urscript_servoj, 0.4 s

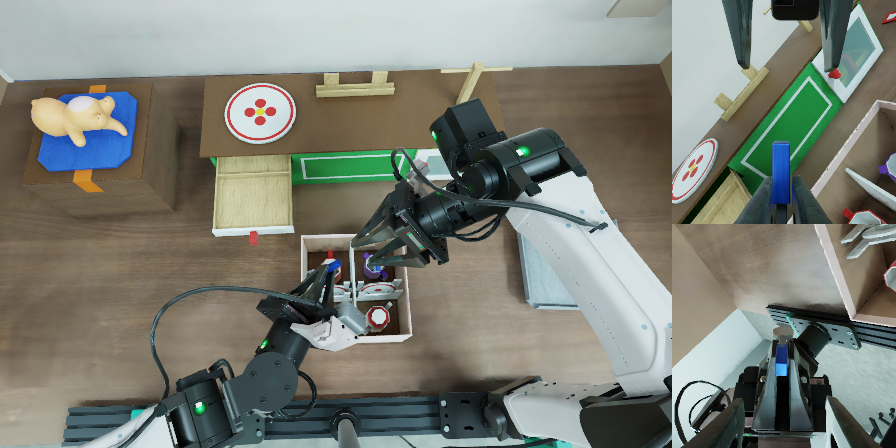R joints 20 89 83 -77 -52 46, 227 -25 267, -21 77 -60, -47 -62 -63, 35. L joints -68 41 19 8 -38 30, 203 39 227, 87 -46 -20, -47 -62 -62, 7. Camera 68 28 791, 35 -1 -94, -3 -100 0
servoj([0.3478, 1.5595, 1.4572, -1.3467, -0.9160, 0.8060]) # right
rq_move(159) # right
servoj([-1.1914, 0.7233, 0.3298, 0.1428, -0.6677, 0.5287]) # left
rq_move(235) # left

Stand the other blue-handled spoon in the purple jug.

servoj([0.3984, 1.5528, 1.4141, -1.2574, -0.9126, 0.8719]) # right
rq_move(158) # right
rq_move(246) # left
